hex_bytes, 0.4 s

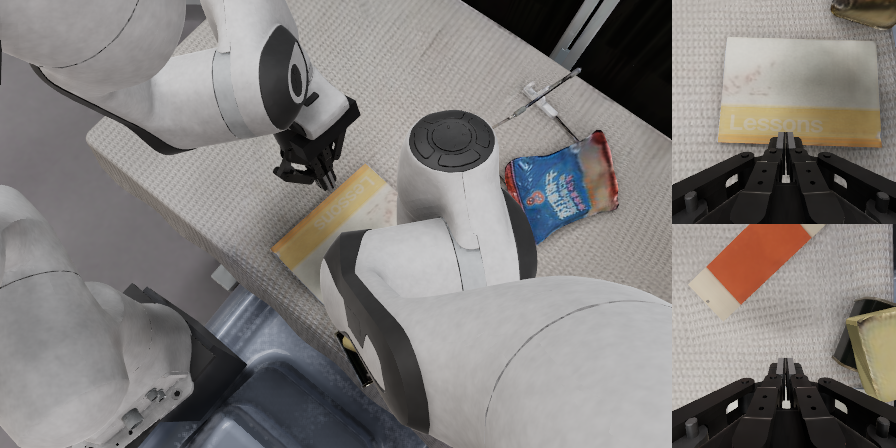R 126 729 191, 10 99 -7, -70 2 -71, 2. L -16 749 332, 28 92 -27, -69 0 -72, 1. Camera 828, 0 94 33, 100 0 0

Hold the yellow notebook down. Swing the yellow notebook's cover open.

75280D9467EB80B802FFF7A17F88D580D85081FFFF
